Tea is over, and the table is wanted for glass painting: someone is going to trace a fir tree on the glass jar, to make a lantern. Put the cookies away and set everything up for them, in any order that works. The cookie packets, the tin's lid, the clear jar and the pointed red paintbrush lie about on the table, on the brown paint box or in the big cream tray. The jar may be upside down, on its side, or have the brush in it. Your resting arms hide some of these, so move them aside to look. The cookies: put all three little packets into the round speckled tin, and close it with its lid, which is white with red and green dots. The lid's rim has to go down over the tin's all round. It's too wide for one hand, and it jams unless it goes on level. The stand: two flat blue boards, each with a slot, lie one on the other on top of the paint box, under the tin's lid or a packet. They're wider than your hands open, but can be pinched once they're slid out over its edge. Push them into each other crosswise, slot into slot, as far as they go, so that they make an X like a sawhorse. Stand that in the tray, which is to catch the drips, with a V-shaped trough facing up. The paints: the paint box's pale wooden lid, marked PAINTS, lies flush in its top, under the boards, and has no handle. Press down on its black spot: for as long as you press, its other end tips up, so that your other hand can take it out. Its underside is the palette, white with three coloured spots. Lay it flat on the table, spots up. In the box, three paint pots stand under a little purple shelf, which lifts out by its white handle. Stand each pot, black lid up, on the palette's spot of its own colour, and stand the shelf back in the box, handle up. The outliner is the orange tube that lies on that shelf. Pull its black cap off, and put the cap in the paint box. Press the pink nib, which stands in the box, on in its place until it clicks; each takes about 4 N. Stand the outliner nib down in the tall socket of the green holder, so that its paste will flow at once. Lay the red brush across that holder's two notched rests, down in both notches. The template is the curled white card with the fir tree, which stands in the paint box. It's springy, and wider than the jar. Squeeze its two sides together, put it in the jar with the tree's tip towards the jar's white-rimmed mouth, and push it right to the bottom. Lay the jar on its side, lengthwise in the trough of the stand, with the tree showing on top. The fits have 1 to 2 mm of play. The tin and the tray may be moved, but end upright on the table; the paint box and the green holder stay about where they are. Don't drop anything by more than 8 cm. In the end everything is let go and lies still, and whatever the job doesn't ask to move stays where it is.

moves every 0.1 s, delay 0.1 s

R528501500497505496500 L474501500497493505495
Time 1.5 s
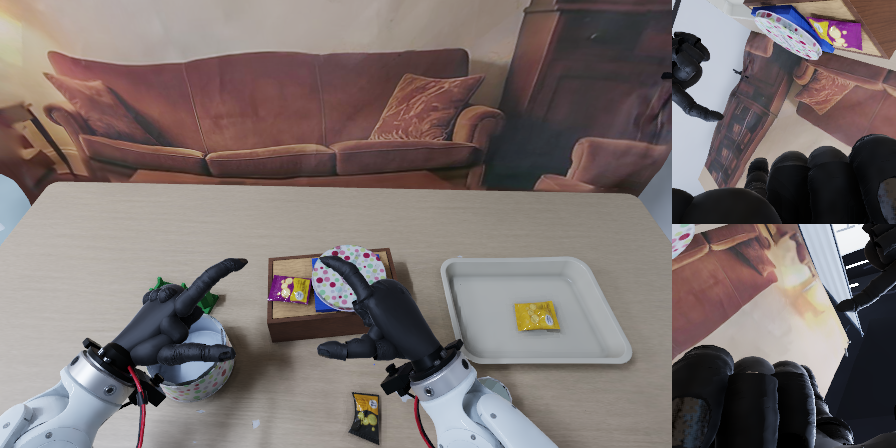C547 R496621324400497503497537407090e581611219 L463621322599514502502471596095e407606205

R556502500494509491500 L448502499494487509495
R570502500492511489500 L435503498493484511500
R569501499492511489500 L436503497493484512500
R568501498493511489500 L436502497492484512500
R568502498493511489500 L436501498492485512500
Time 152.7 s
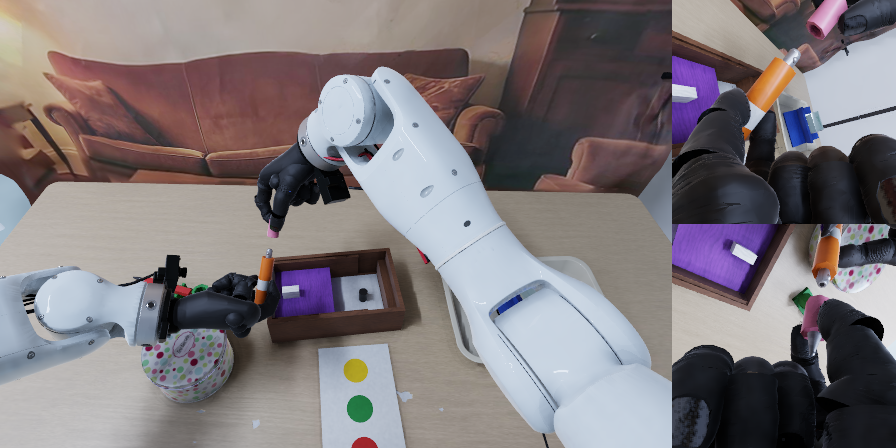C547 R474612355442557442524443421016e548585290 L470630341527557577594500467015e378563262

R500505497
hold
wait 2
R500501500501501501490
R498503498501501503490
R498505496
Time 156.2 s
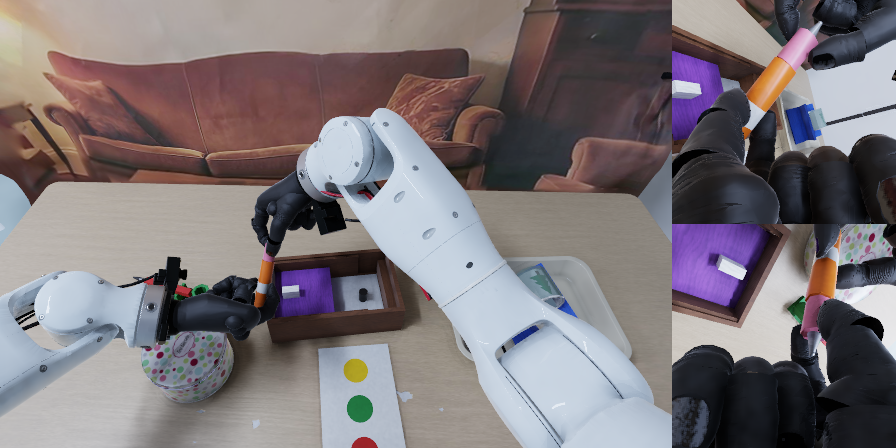C547 R472619350440556443524445420015e550592285 L469631340527558577594501466015e382583249

R499503497 L500497502
R499503497 L500497502
R499503497 L500497501
R499503497 L500497501
R499503497 L501497502
R499503497 L501497502
R499503497 L501497501
R499503497 L501497501
R499503497 L500497502
R499503497 L500497502
R499503497 L501497501
R501503497499500499521 L501497501
R504503498499500499521 L500497502
R504504498499499499513 L500497501
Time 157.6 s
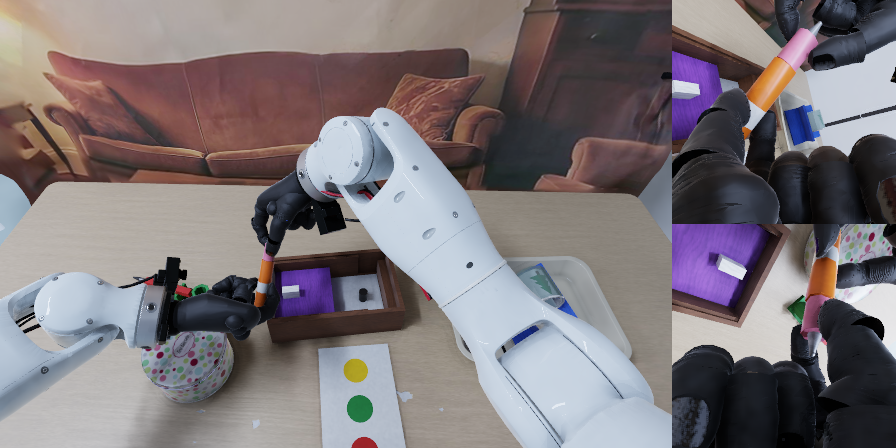C547 R472620350440556443524445420022e550592285 L470631340527558577594500467015e382585248

R502501500 L500502499
R504489509 L500503498
R507477519 L500503498
R509496520511502498500 L492504502487495490490
R510525515521502494500 L484504506474490480490
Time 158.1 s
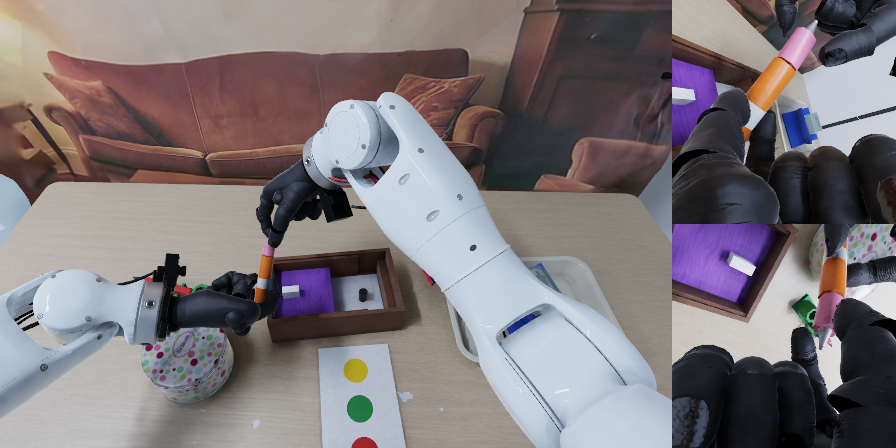C547 R475616354441558445523447419029e551591286 L470629341528558576595496468015e383585248

R510551501524501492500 L477508509469488478490
R507557496525501492500 L477508508469489479490
R505559493525501492500 L477508507469489478490
R505560493525501491500 L477507508469488478490
R502537493513500495500 L478508507468488478490
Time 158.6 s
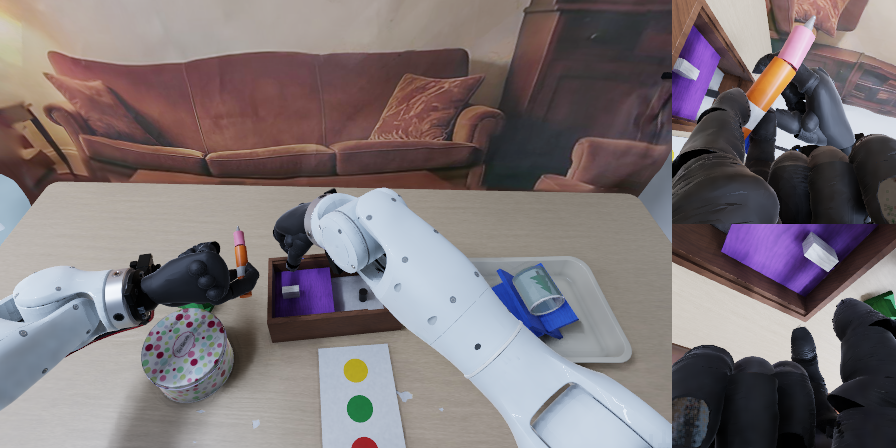C547 R480639359449584481514486402029e560602274 L460629346545577546586449502015e385588248

R499516492 L479507507469489477490
R499498501 L479507507469489477490
R500498501 L479507507469489478490
L479506507469489478490
L479506506469489477490
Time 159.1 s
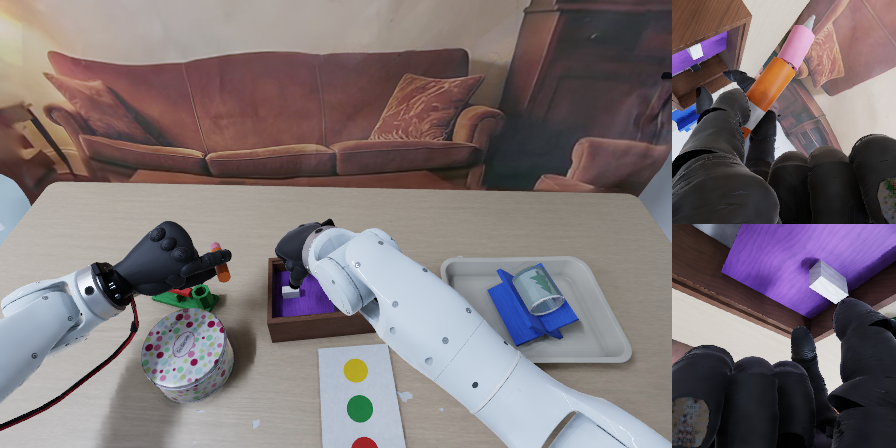C547 R480646357451586486514492401029e562606270 L450630351570569516554433552015e388592248

L480507506469489477490
L480507506469489478490
L480506506470489478490
L480505506470489477490
L481505505469489477490
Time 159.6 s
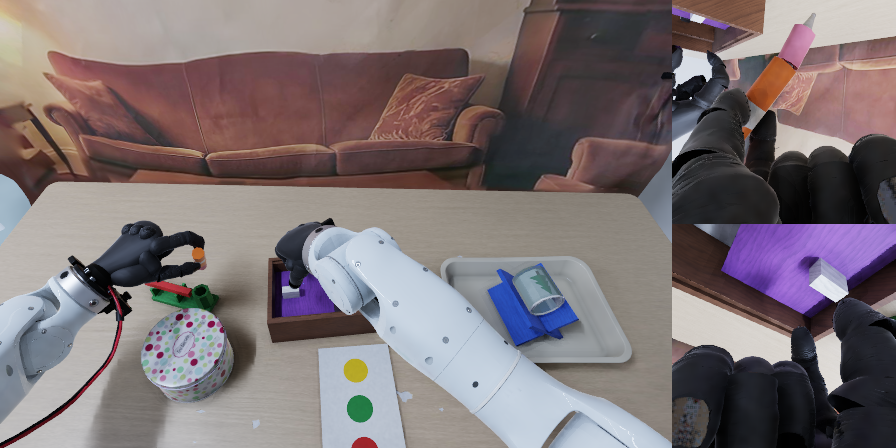C547 R480646357451586486514492401029e562605270 L439630356592538503514459590015e390595245

L481505505470489477490
L486512503478492484490
L491519501484496489490
L496515500491498494490
L499507499
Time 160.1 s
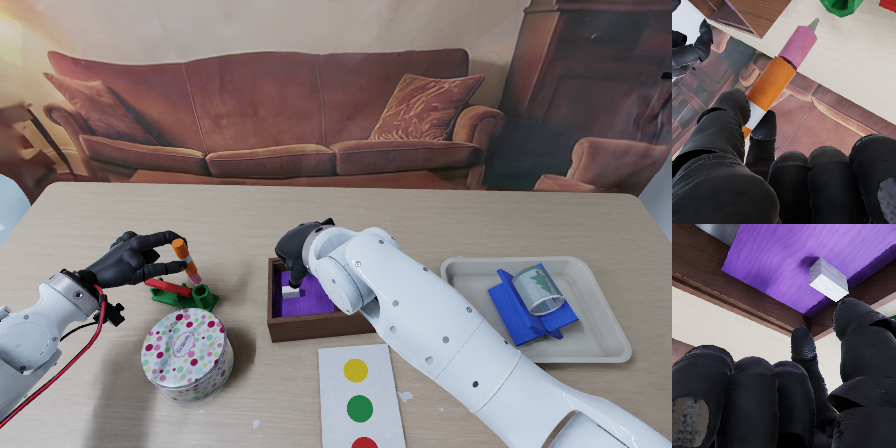C547 R480646357451586486514492401029e562605270 L432634359599509507493498600015e390596244

L501503498
L501503498
L502503498
L502503498
L501503498
L501503498
L501503498
L501503498
L501503498
L501502499
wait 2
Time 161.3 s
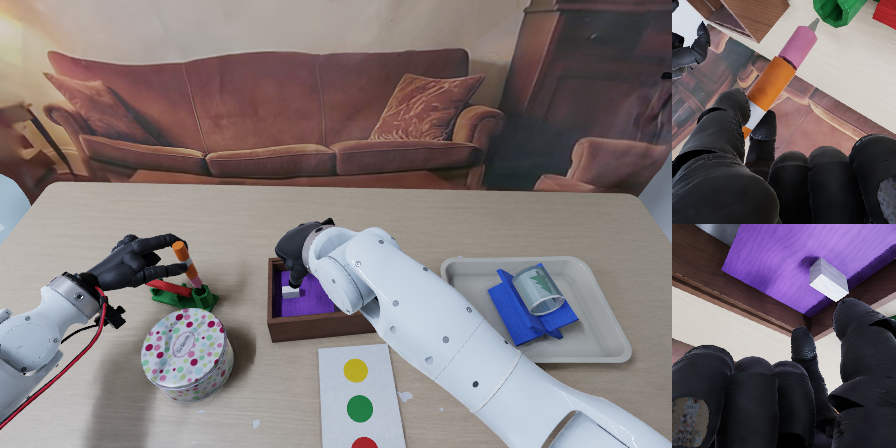C547 R480646357451586486514492401029e562605270 L432636358599509507493499600015e390596244

hold
L502506499503500502490
L502512498506500503490
L502518498503500501490
L500518499
L499512501
L499510501
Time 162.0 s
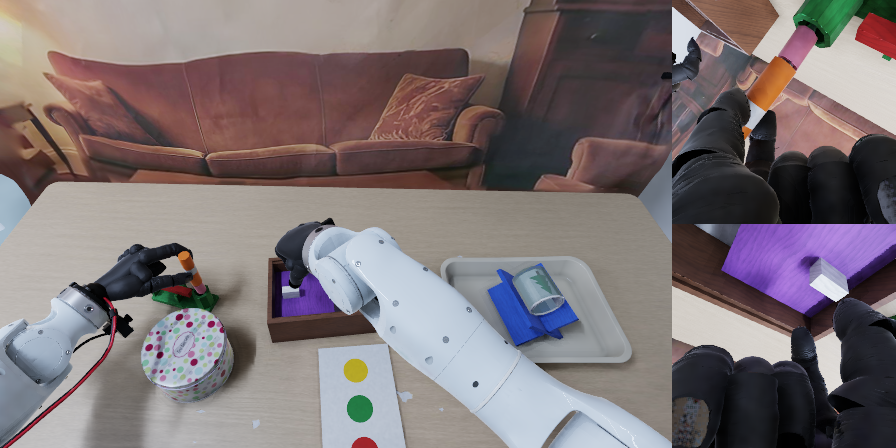C547 R480646357451586486514492401029e562605270 L432642358599511508493494600015e394599246

L499510500
L500513499
L500516497
L500517496498500502490
L500520495497500503490
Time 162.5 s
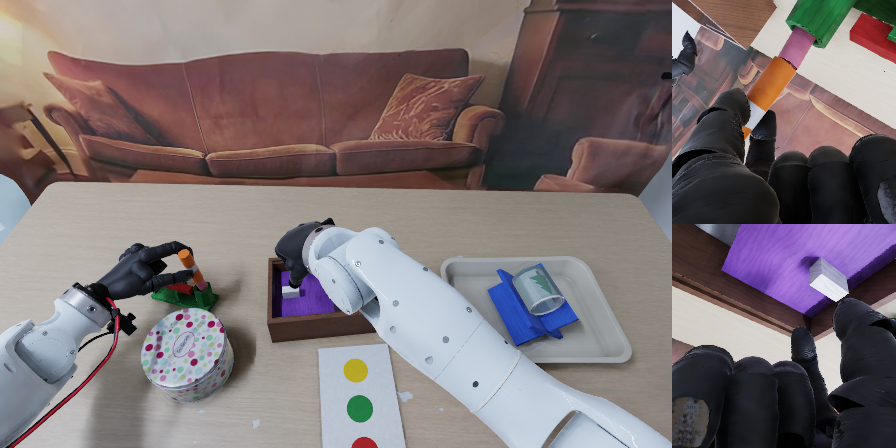C547 R480646357451586486514492401029e562605270 L432642360599509509492491599015e396600248

L501520495497500502490
L500507499
L500502500500500500529
L500500500500500500529
L500500500500500500520
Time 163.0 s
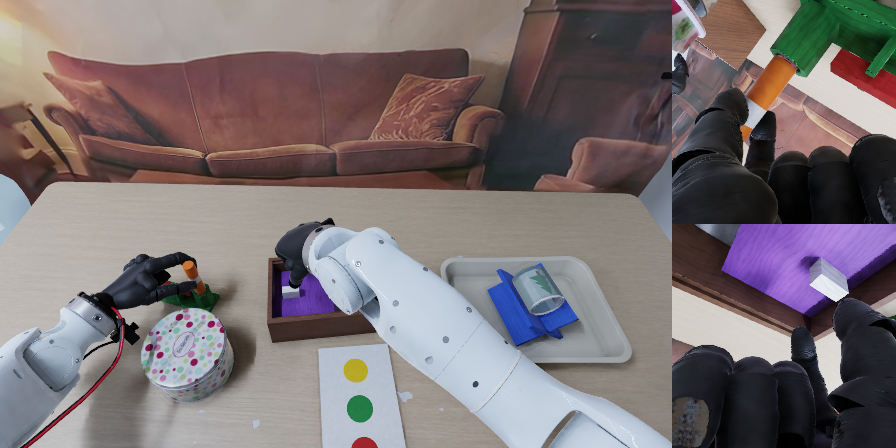C547 R480646357451586486514492401029e562605270 L432648358599511508492494600035e397601249

hold
hold
hold
hold
hold
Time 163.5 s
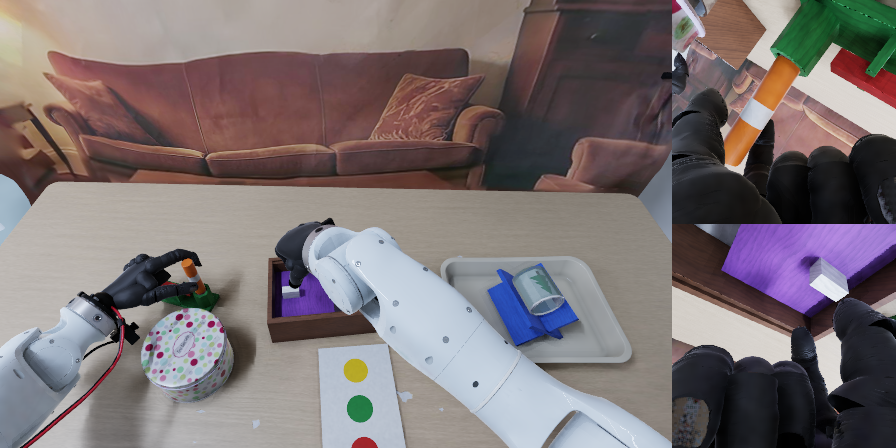C547 R480646357451586486514492401029e562605270 L432648358599511508492494600038e397601249

hold
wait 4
R500509500
R500519500
R500526499
R499527498
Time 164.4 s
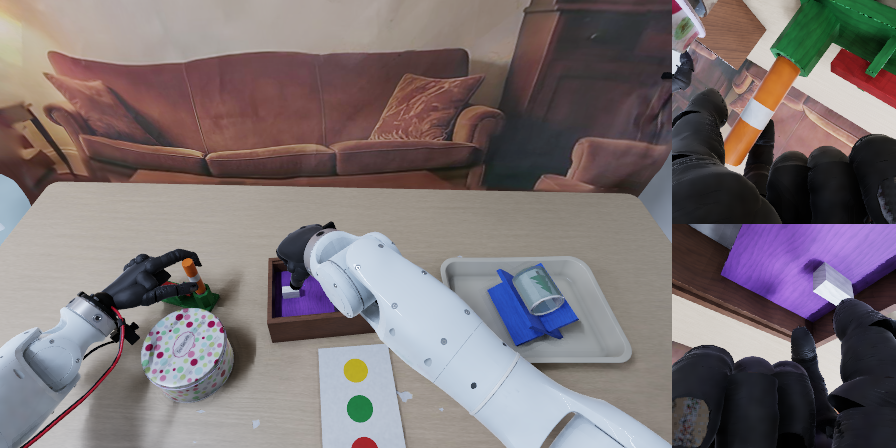C547 R480649357451586487514493401029e561606269 L432648358599511508492494600038e397601249

R499526498
R500526498
R496518497500500499483
R491509497500500499483
R492502498500500500479
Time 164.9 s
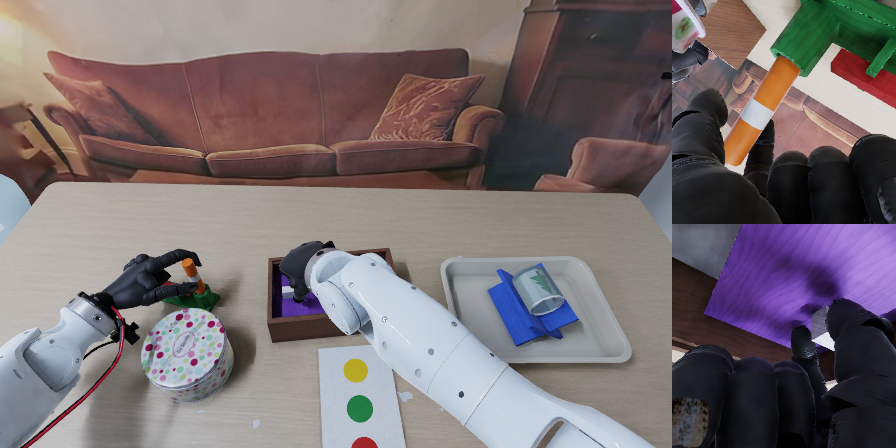C547 R479659357452586487514493401014e559607268 L432648358599511508492494600038e397601249

R497501499500500500488
R500501500500500500492
R500501500500500500492
R500501500500500500492
R502495501
R504488501
R503476501
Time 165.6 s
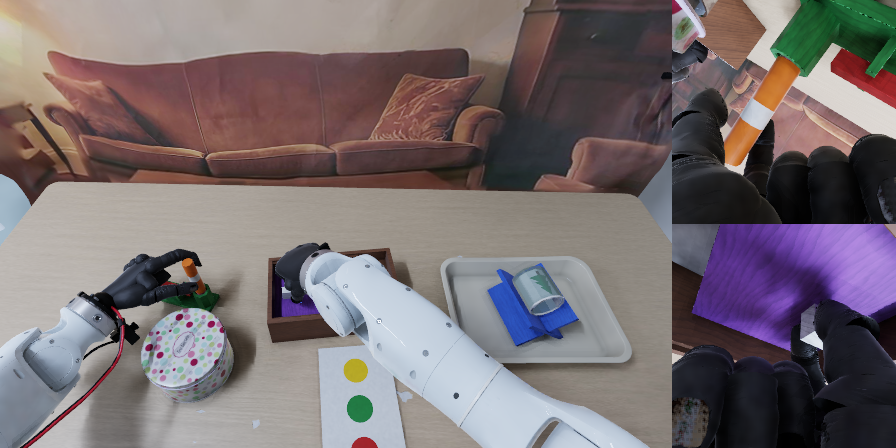C547 R479659356452586486514492401012e558607268 L432648358599511508492494600038e397601249

R500469501
R498466502
R498466502
R499466501
R499465501
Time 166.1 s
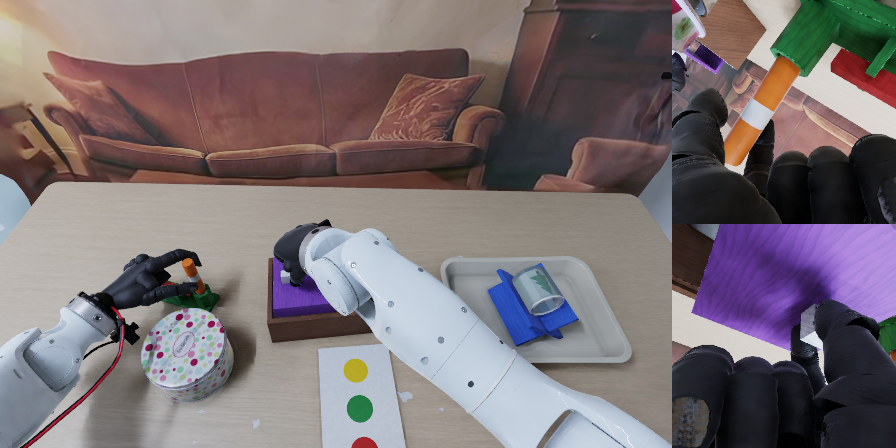C547 R479643356452586486514492401012e561605270 L432648358599511508492494600038e397601249

R499478501
R499491502e497501499
Re497503497
hold
hold
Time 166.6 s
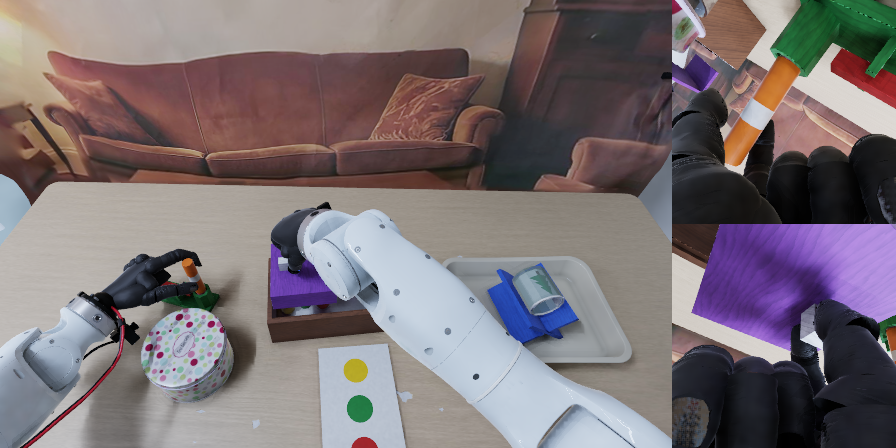C547 R479638357451586487514493401012e562605271 L432648358599511508492494600038e396600248

hold
R519498493 L482491499
R539496487 L465482497500501501500
R550495485 L477457499499500507500
R548493484 L502436501498499512500
R548493484 L538432498498502522500
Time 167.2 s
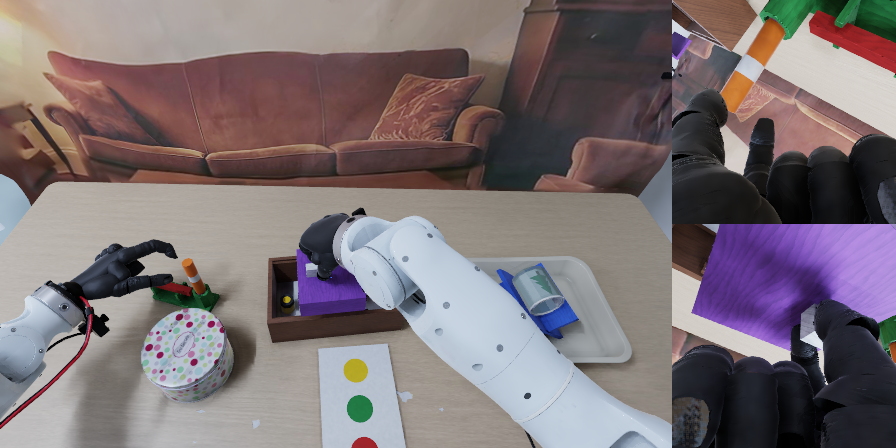C547 R494637352452586486514492401012e573605265 L423638358598517510491496600038e389594246

R548493484 L554444496496503530500
R548493484 L569464495495504536500
R548493484 L574481497495503540500
R549493485 L579489497495503540500
R549493485 L580489499495503539500
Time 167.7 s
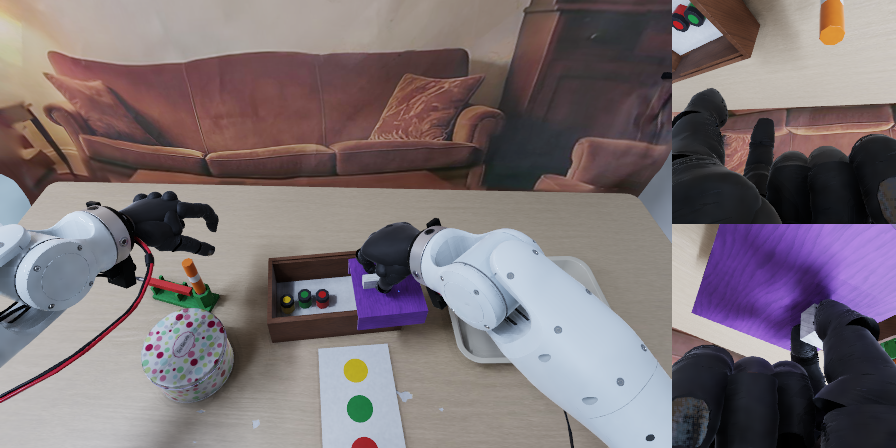C547 R520633343451586486514492401012e593601251 L452622357563578503492503600038e387583253

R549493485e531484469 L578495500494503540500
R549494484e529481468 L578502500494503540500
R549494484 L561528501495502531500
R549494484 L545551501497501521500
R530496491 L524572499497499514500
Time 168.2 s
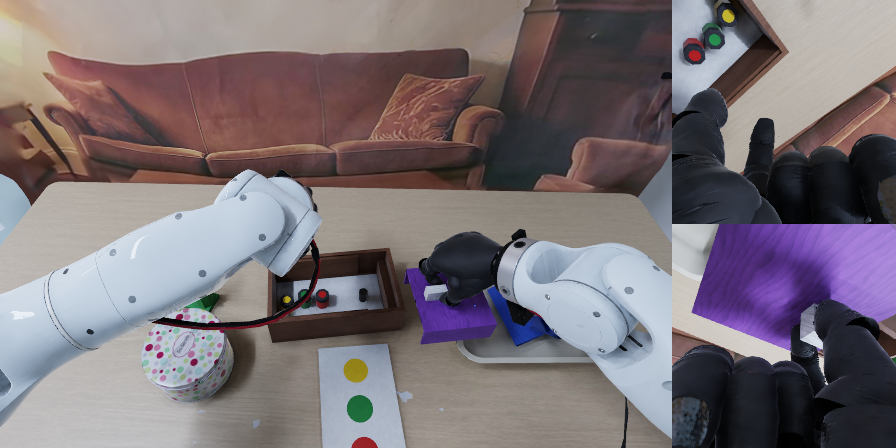C547 R542631336451586486515492401012e607593238 L483627358512599495492506599038e414584284

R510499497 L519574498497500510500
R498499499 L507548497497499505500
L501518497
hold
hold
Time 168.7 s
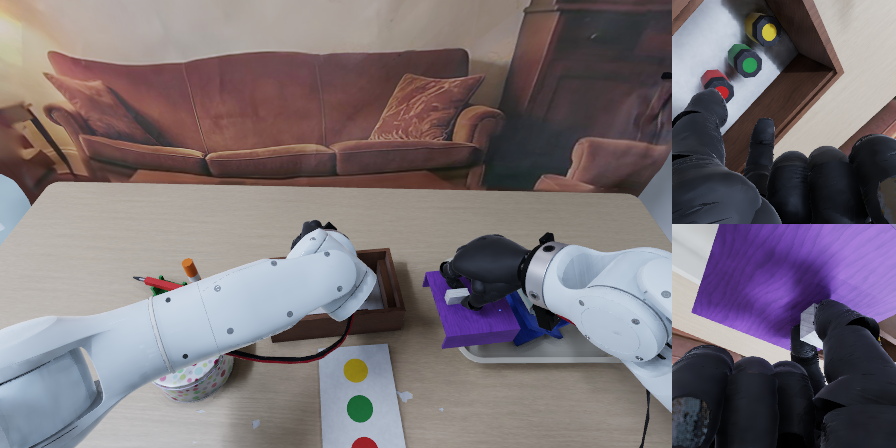C547 R547630335452586486514492401012e610589234 L490649357501600492491508599038e428590284

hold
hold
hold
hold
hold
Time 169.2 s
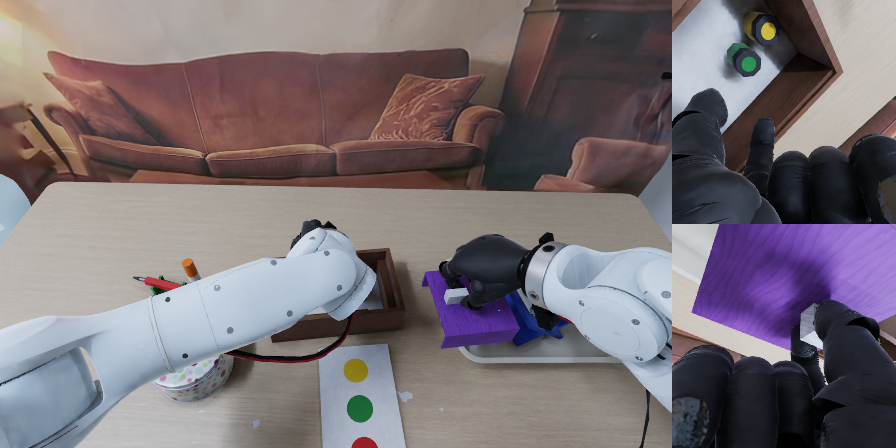C547 R547630335451586486514493401012e610589234 L490649357501600492490508599038e427590284

L493500500
L487500500
L486499500
L490499499
L492499499
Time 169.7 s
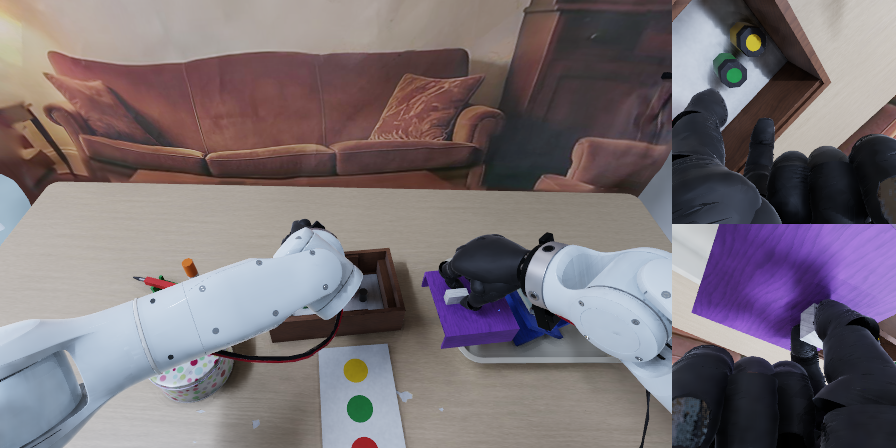C547 R547630334451586486514492401012e610589234 L485649358501600492490508599038e424590283

L493500499
L494500499
L494500499
L494500499501500500500
L497499499
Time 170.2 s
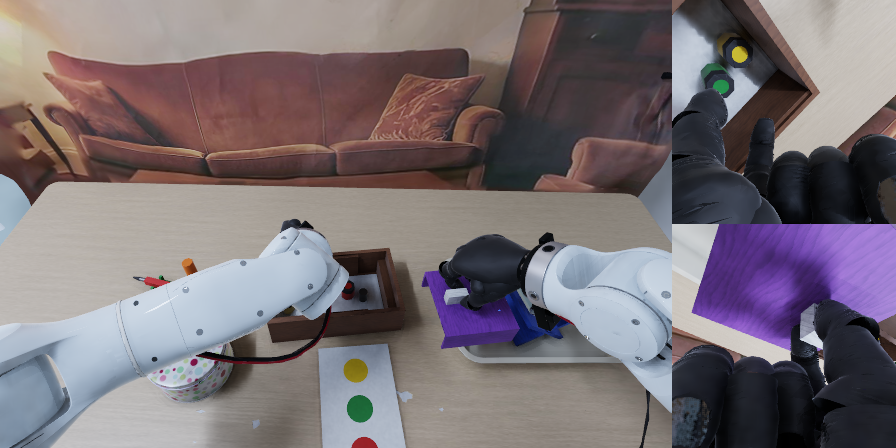C547 R547630334451586486514492401012e610589234 L481649358501600492490508599038e421590282

hold
L502500499
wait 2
L501510499
L501521498
L500528497498501501500
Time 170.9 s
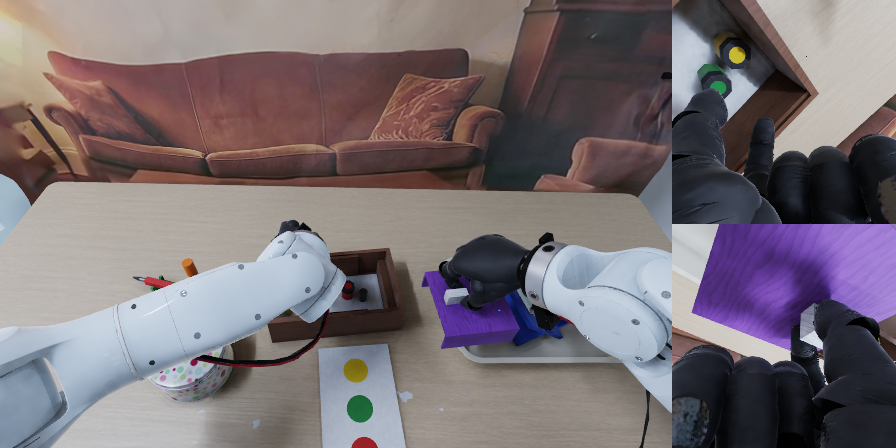C547 R547630334451586486514492401012e610589234 L480651358501600494490506599038e421591281

L500529497
L501527497
L501528496
L503519497499500500487
L504510498499500500487
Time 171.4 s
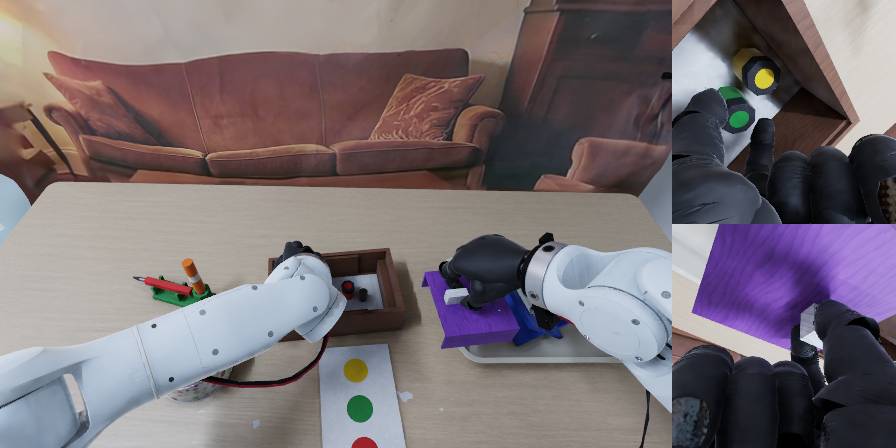C547 R547630334451586486514492401012e610589234 L481665357500600492490508599034e424595279

L504503500500500500468
L502501500500500500475
L500501499500500500482
L500501499500500500482
L500501499500500500482
L500487499
L500473499
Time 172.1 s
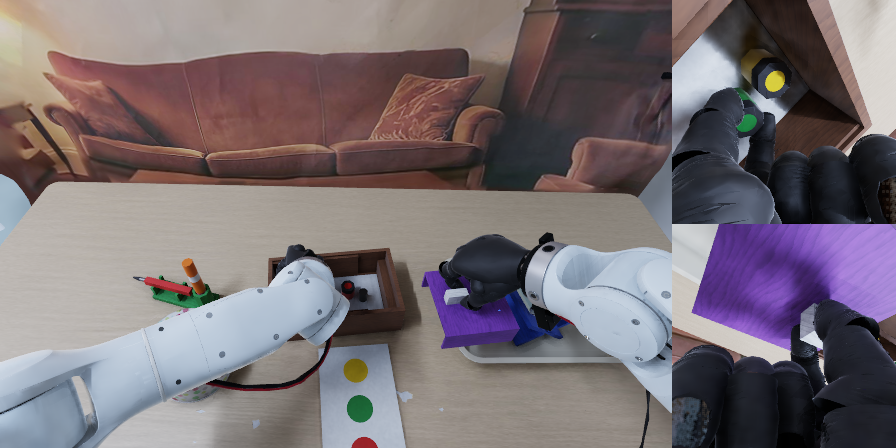C547 R547630334451586486514492401012e610589234 L481665357501600492490508599022e425595279

L502463502
L503462503
L502463502
L502463502
L501476502
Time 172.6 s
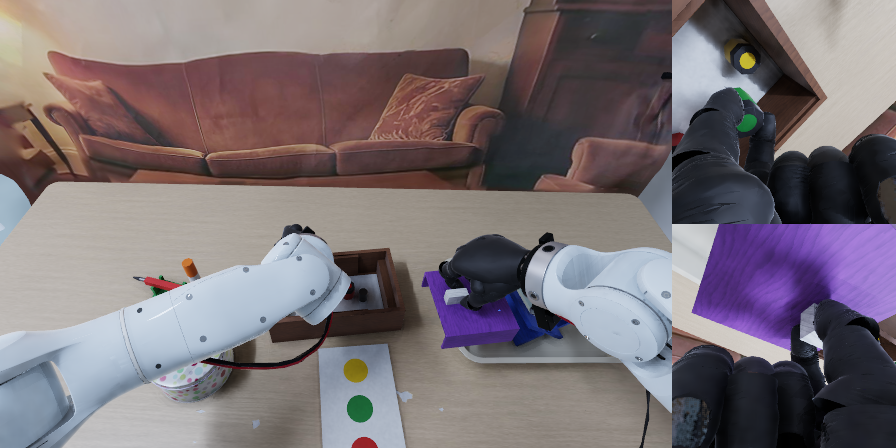C547 R547630334451586486514492401012e610589234 L481648357500600491490509599022e421591281

L501490502
hold
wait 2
L511488478500505500490
L522476457500510500490
L532481443500514500490
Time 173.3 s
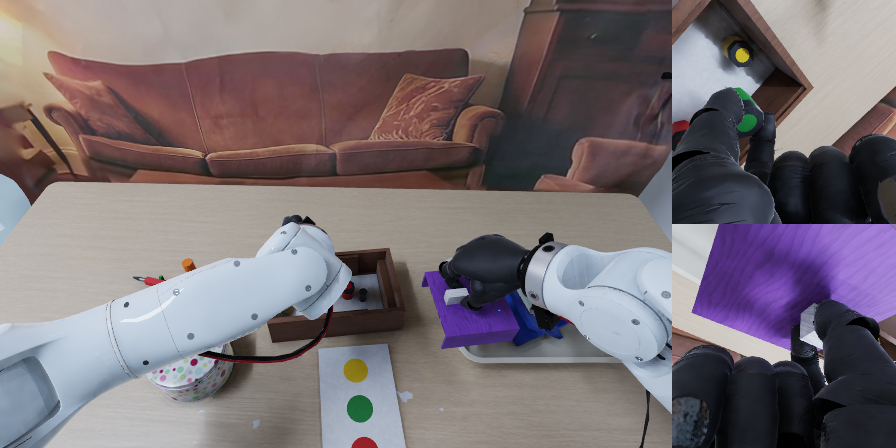C547 R547630334451586486514492401012e610589234 L485641350500600492496508600022e419590281

L532492440500515500490
L532501437499515500490
L532502437499515500490
L531513440499514499490
L530524442500513499490
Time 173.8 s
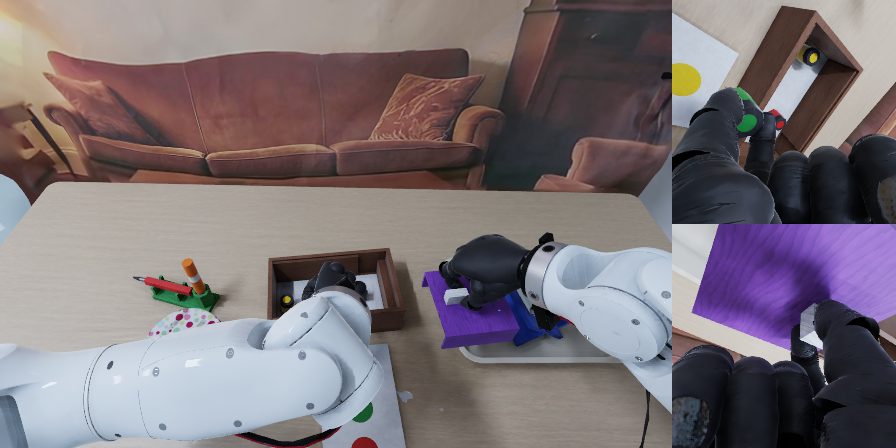C547 R547630334451586486514492401012e610589234 L498639324498600493518507598022e418594278

L521544454499509500490
L516557465498505500490
L505549481
L502534489
L501523498
